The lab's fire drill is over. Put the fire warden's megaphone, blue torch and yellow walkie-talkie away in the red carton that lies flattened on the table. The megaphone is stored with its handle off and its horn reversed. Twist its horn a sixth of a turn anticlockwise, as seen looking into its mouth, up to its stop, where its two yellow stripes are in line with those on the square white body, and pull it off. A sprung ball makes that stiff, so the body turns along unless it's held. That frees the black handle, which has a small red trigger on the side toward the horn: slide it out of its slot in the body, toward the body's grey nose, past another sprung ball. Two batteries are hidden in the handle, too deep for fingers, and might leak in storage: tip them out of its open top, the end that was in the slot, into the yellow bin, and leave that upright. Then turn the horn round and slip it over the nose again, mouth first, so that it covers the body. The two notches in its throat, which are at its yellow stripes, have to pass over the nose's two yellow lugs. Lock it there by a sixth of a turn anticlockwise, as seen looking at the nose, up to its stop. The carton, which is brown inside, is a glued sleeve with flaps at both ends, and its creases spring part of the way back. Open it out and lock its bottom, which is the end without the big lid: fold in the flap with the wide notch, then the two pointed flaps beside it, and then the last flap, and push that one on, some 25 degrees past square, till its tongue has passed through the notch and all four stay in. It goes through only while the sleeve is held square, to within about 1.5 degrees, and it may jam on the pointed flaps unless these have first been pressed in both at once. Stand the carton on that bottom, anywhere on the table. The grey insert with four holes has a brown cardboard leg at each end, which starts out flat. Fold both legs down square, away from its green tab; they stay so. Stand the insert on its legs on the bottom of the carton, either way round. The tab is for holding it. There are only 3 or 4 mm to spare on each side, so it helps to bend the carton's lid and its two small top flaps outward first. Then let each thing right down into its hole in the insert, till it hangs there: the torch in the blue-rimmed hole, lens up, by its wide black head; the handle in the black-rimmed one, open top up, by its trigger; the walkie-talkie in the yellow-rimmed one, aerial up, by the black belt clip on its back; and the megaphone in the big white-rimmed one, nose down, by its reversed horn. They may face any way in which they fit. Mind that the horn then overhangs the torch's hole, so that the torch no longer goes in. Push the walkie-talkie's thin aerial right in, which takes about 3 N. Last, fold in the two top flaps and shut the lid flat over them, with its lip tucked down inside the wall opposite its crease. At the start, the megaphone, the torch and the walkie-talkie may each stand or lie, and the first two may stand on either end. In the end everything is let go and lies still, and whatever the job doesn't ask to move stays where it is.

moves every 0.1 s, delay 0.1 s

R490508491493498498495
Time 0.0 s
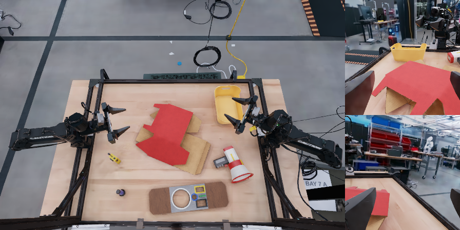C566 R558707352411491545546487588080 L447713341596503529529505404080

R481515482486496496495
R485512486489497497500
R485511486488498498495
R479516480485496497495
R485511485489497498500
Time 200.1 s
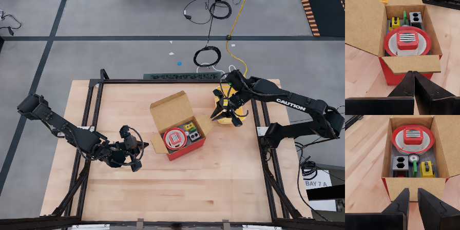C566 R540713340428561466457501590010 L471714310576555534541500409000

R508526505497499508491 L501526497502498497500
R495518498498499504500 L507518503502500498500
R486510494499500504500 L515511508502500498500
R482496492500500501500 L518496510500500500500
R484487493501500499500 L516486508499500503500
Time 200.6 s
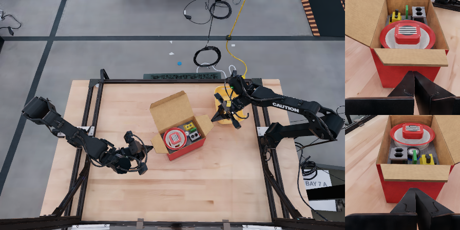C566 R540722341422550463457500590000 L476722311578550538544499410000

R479480490503500497500 L521482510497500505500
R473479487503500495500 L526485513498500506500
R480485491502500496500 L519490509498500504500
R480494491501500497500 L519498509498500504500
R474499488502500496500 L524504511498500505500
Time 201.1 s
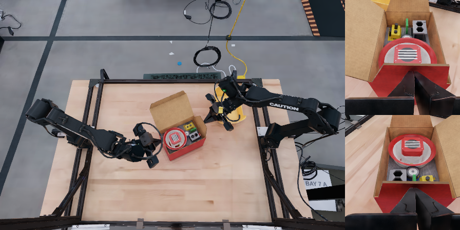C566 R530716336426557464456500590000 L485716315574557537545500411000

R471509486503500495500 L527513513497500506500
R474518489503501494500 L524522511498501506500
R485503492502501497500 L501508501499501503514
R494484495 L480491494500500499506
R498481498500502501500 L479488491
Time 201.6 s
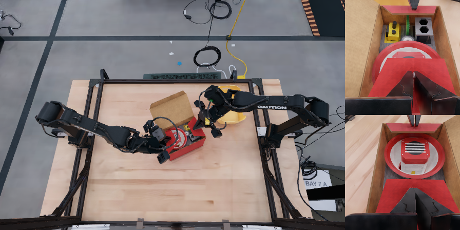C566 R520719331431565467457500590000 L492720319570563534544500410005

R497486489499506501500 L481487500504500493500
R495490480499511500500 L478483507507499488500
R493491472499515500500 L476479510508499484506
R492492469499518500500 L477479511508500483506
R492493467499519500500 L477479512508500483506
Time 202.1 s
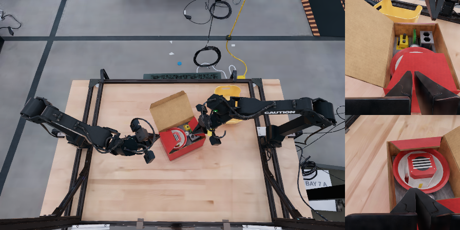C566 R518714322428566479472501596000 L481711320580546539544499410005

R492493467499519500500 L477480512508499483500
R492492468499518500500 L480485514501499484505
R492493469499518500500 L482490516496499484500
R492493468499518500500 L487497517489500486505
R492493468499519500500 L491501515486500488500
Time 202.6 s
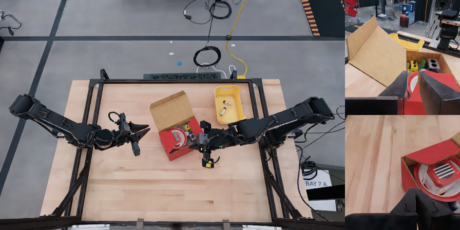C566 R514712306425567503504500600000 L472703327589521542544489411012

R495494480499511500500 L495505515484500490500
R498496493499503501500 L497507514484501491500
R499498500 L497507515484501491500
R500498499 L498508513483501491500
R500497500 L497508514483500492506
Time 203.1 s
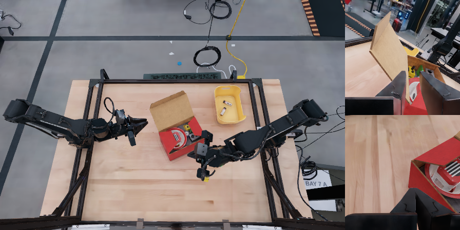C566 R512711299427567512516500599000 L470705335592516537540458419014

R500498499 L497508514483501492506
L498505508490501495500
L499505507491500496500
L499505508490500496500
L498505509489500495500
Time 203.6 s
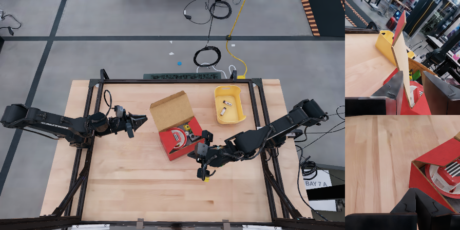C566 R512711299426567512516500599000 L468708340593513534534436431020

L499504504494501497500
L499503503496500498500
L499503504495500498500
L499504505494500498500
L500503504494501498500
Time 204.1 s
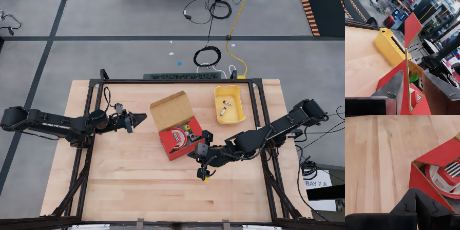C566 R512711299426566512516500599000 L468709343594512532530427439020

L500503504495500498500
L499503504495500498500
L499504502496500499500
L500502501
hold
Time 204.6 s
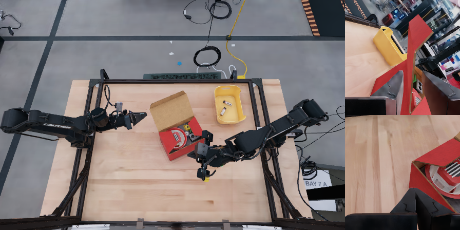C566 R512711299426566512516500599000 L468710344594511531528421445020

hold
hold
L510501503501501500500
L520501505
L525500506
L525501505501501500500
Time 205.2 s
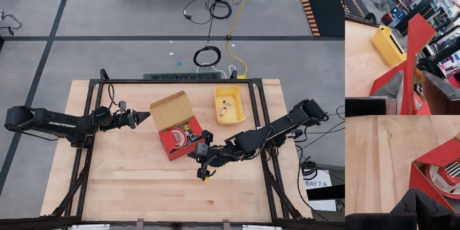C566 R512711299426566512516500599000 L473711346595511531527421445020

L515501504501501500480
L505500501500501500480
L500500500500500500490
hold
hold
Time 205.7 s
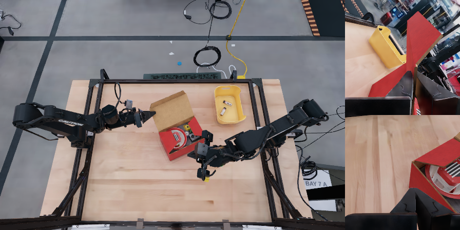C566 R512711299426566512516500599000 L477711347595511530527422444002

hold
L502495496507500504498
L504490491514500507498
L505489489518500508498
L505490490518499508498
L505492490517499508498
L505492488518500509498
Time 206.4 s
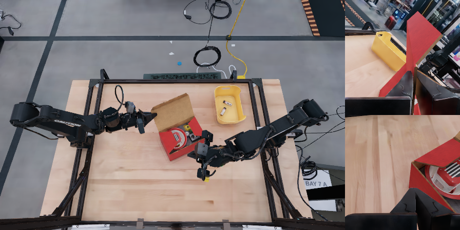C566 R512711299426566512516500599000 L479707343593514533535441427002

L505493488517500508498
L506493487517499508498
L506494487518499508498
L506495487518499509498
L506498487517500509498
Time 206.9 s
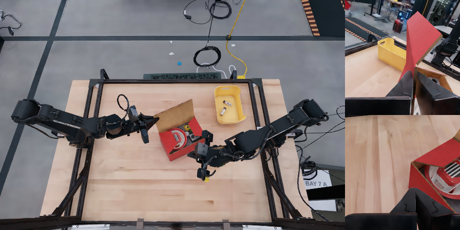C566 R512711299426566512516500599000 L482704337591517538541472413002

L507498486517500508498
L507499487518499508498
L507500486518499509498
L506501486518499509498
L506502487518500508498
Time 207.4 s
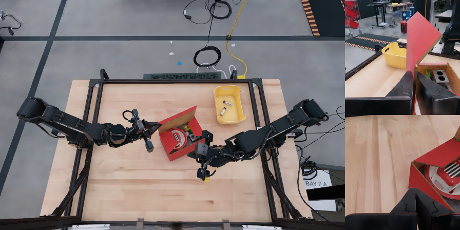C566 R512711299426566512516500599000 L485703330588517544543506410002

L506503487518500508498
L506504487517499509498
L506506487517499509498
L506506487518500508498
L506508488518500509498
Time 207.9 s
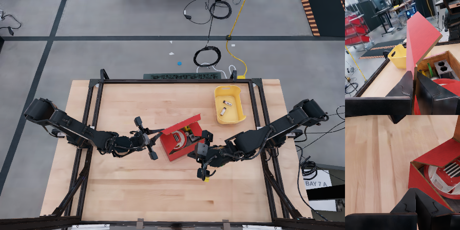C566 R512711299426566512516500599000 L488704323586516548540538417002

L506509488518499509498
L505509489518499508498
L505511489518500509498
L505512490518500509498
L505512491518499509498
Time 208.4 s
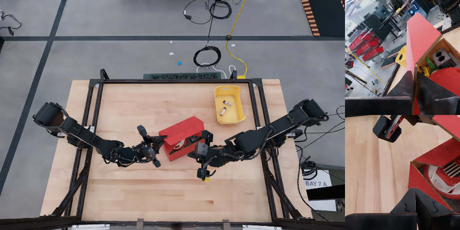C566 R512711299426566512516500599000 L491709317584512553532567433002

R487500506 L504513492518499509498
R474501512500501500500 L504513492517500508498
R473502513 L503515493518500509498
R478502509 L503516493518500509498
R486508507 L502510497512499506498
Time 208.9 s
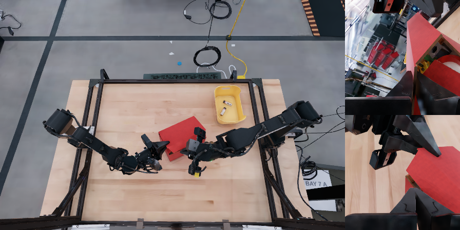C566 R504711303426566512517501598000 L493714313583508556520588458002

R493514505 L500506499506499503498
R496518505 L500503499502500501498
R496516507 L500504499502500502498
R498511506 L500503500
R498510506 L501502499501500501498
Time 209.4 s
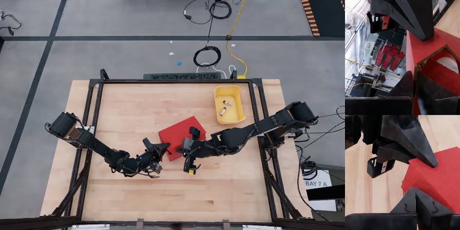C566 R500717305425566511517502599000 L494717312582506556516593466002

R498509507 L500502499
R498511508 L500502499502500501498
R498509507 L500502499
R499508506 L500502499
R500506503 L501501498
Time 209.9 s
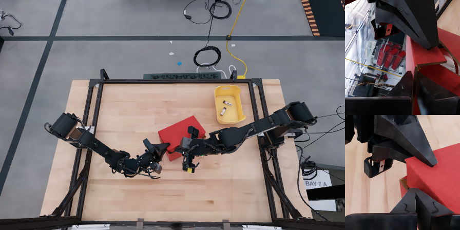C566 R499720306425566510516503599000 L493717313582506557515594468002

R502505500 L501501498501500500498
R502505499 L501502499502500500498
R502504500
R501503500 L500502499502500501498
R501502501 L500502500502500502498
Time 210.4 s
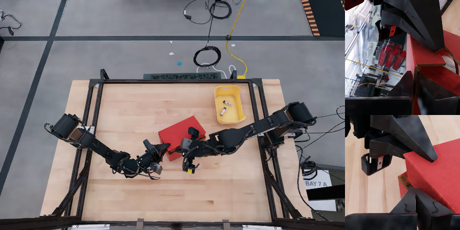C566 R500721306426566511516501599000 L494717312582505557515594470003

hold
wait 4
R500500501
R499500501
L500503499503500501498
L501505499506500503498
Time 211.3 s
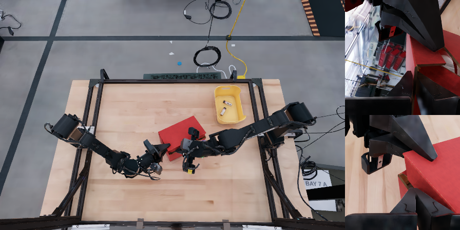C566 R500722306426567511516501599000 L494718312582505557514595471003

L501507499507500504498
L500506499506500503498
L500505499505500502498
L500505499505500502498
L501505499505500503498
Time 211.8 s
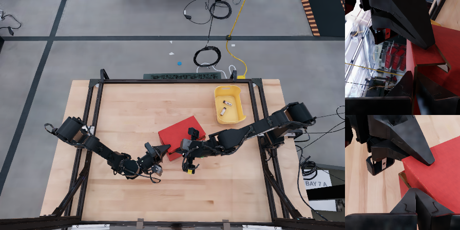C566 R500722306427567511516501599000 L494720312582503558510598481002

L500505499505500503498
L501503499503500502498
L500502499
hold
hold
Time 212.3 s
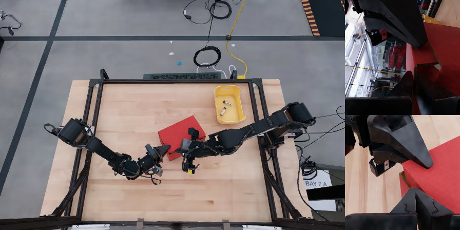C566 R500722306427567511516501599000 L494721312581503558507599486002

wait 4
R506496499 L501499500500500500514
R512492498 L500498500500500500508
R517487507501500500500 L500499499500501500505
R520487516501498499500
R513495521 L488499492
R505503520 L477499485
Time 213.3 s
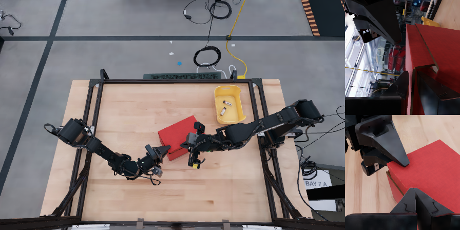C566 R506716312426566513518500598000 L493722310582503557506599486009

R501507512 L479499487
R501508504 L486492499492499500500
R501511497 L489487508484498500500
R501509495 L493491507488499500500
R502509495 L494491506490499500500
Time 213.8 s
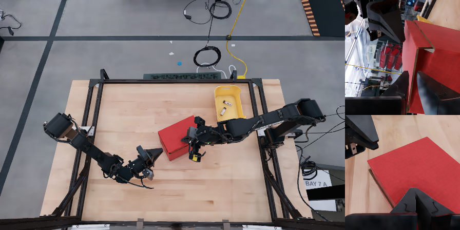C566 R506719317426566513517500599000 L485720307582510557505597475009

R501509496 L494489506489500500500
R501510496 L493490507488499500500
R501506497 L497493504493499500500
R502507496 L498493504495499500500
R502507496 L497493504494500500500
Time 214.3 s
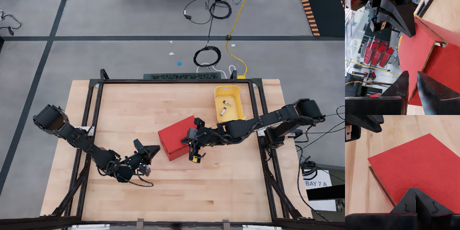C566 R506720316425565513517500599000 L483716309581520555504592461009

R502509497 L497493504494500499500
R502508496 L497494503495499499500
R502508496 L497494503495499499500
R502507497 L497494503495499500500
R502507497 L498494504495500500500
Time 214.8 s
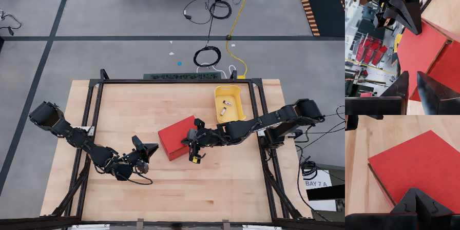C566 R506722316425565513517500599000 L481715310581525553504588453009

R501506496 L499495503497500499500
R502506496 L500497502
R502505497 L500498501
R502504497 L500498502
R502503497 L500498501
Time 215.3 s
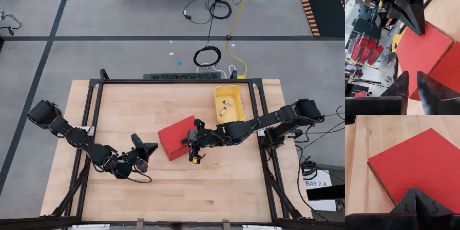C566 R506723316426565513517500599000 L480714311581526552504586450009

R501503496 L500498501
R501503498 L500498501
L500498501
hold
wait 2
R502487500500500500514 L500492500500500500511
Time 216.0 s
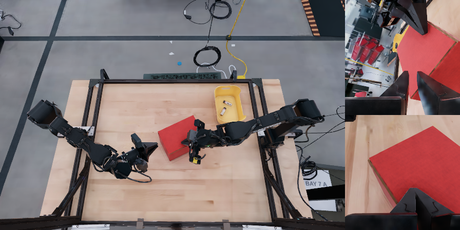C566 R507723316426566513516500599000 L480713311581526552505586450009

R504473500500500500508 L500483500500500500511
R513466498500500500515 L500478500500500500516
R521468497500500501508 L500478500500500500511
R520477497500501500529 L500483500500500500516
R515484498500501501524 L500490500500500500511
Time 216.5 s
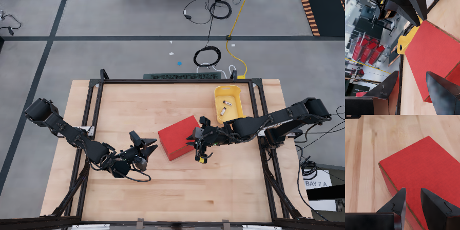C566 R513712314427567512515500599021 L480705311581526552504586450031

R511488499500501501514 L500494500500500500506
R509490499 L500495500
R507492499 L500495500
R505493500 L500496500
R504494500 L500497500
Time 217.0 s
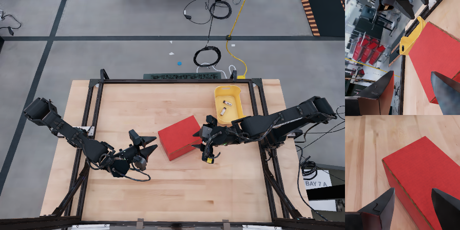C566 R518708313427567512516500599039 L480702311581526552504586450039

R503494500 L500498500
R503494500 L500497499
R503494500 L500497500
R503494500 L500497500
R502496500
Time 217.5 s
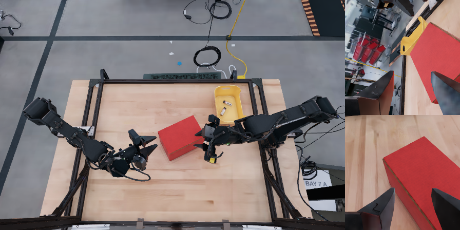C566 R519706313427567512516500599039 L480701311581526552505586450039

R501497501
R499498501
R500498500
R500498500
R500498501
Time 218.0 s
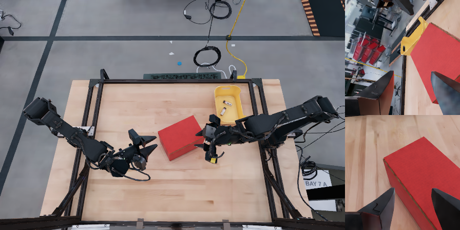C566 R520705313427567512516500599039 L480701311581526552505586450039

hold
hold
hold
hold
hold
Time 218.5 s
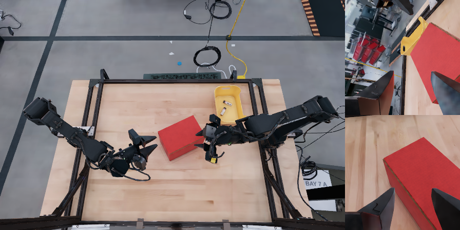C566 R520705313426567512516500599039 L480701311581526552505586450039

hold
hold
hold
hold
hold
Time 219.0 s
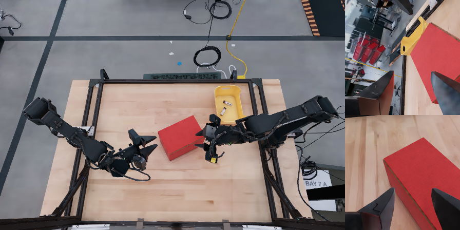C566 R520705313426567512516500599039 L480701311581526552505586450039

done
